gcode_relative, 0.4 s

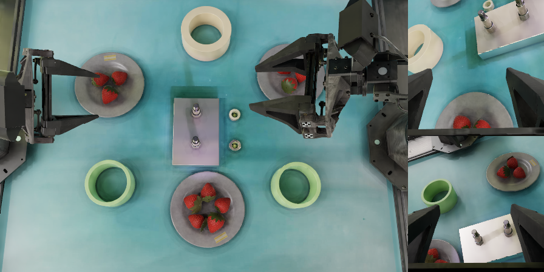R 31 -97 283, 9 92 -39, 95 -19 -24, 64. L 47 191 188, 15 -87 -48, -90 7 -42, 64. Camera -161 -4 793, 22 -1 -97, 1 -100 1

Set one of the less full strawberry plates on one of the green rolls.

T1 G91 G1 X20.4 Y38.5 Z-18.8 A-10.0 B8.8 C-6.9 S64.0
T2 G91 G1 X20.1 Y19.7 Z-28.2 A13.2 B-8.2 C-4.9 S64.0
